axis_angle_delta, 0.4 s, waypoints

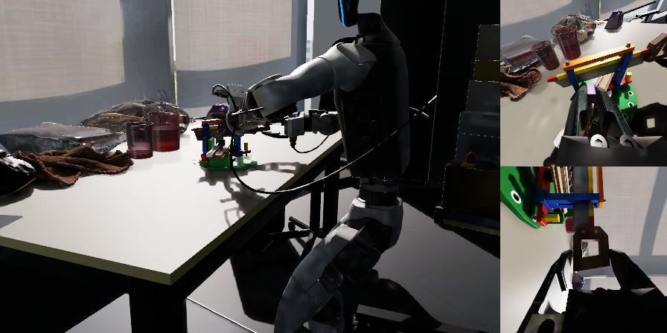R 298 -103 99, 96 26 0, 0 -1 100, 52. L 333 71 101, 75 -55 -37, -63 -76 -16, 11. Camera -254 1065 312, 44 -86 -26, -89 -46 0

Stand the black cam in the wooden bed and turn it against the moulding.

right position: 0.0 0.0 0.0; rotation: -0.80 -0.29 -0.53 0.6; gripper: 1.2
left position: 0.1 -0.1 -0.1; rotation: 0.13 -0.99 -0.09 0.8; gripper: 0.0
